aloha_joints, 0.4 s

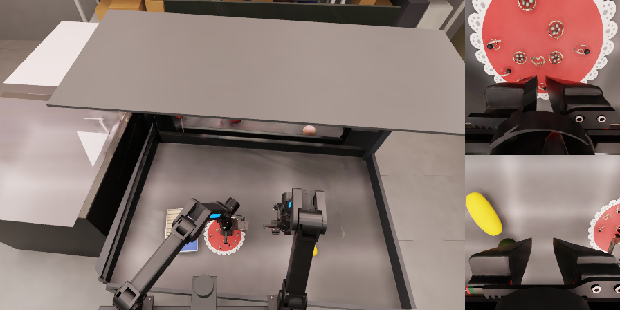R joints -8 125 54 -19 -1 -7, 298 -289 194, -2 0 -100, 1 100 0, 29. L joints -38 172 113 -24 9 57, 359 -70 39, -3 -20 -98, 100 -9 -2, 11. Camera -93 -47 1344, 57 -2 -82, -1 -100 2
[-0.663, 3.004, 1.970, -0.421, 0.152, 1.000, 0.13, -0.138, 2.186, 0.943, -0.337, -0.014, -0.116, 0.35]

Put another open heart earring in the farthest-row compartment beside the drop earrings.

[-0.657, 2.964, 1.849, -0.306, 0.129, 0.799, 0.35, -0.138, 2.186, 0.943, -0.337, -0.014, -0.116, 0.36]
